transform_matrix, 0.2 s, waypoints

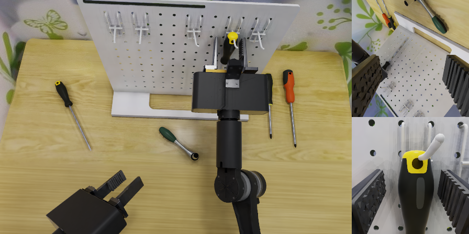R 679 -231 247, 99 -6 14, -7 -100 1, 47. L 417 -17 164, 65 -63 -43, 26 71 -66, 53. Camera 399 -104 669, 29 -3 -96, -3 -100 2
right matrix: -0.137 -0.066 0.988 0.679 0.023 -0.998 -0.063 -0.231 0.990 0.014 0.138 0.247; gripper: 0.047
left matrix: -0.719 0.257 0.646 0.417 -0.313 0.710 -0.631 -0.017 -0.621 -0.656 -0.430 0.164; gripper: 0.053

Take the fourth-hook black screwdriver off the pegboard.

right matrix: -0.137 -0.065 0.988 0.679 0.023 -0.998 -0.063 -0.231 0.990 0.014 0.138 0.247; gripper: 0.048
left matrix: -0.716 0.263 0.647 0.421 -0.303 0.717 -0.628 -0.010 -0.629 -0.645 -0.433 0.162; gripper: 0.054
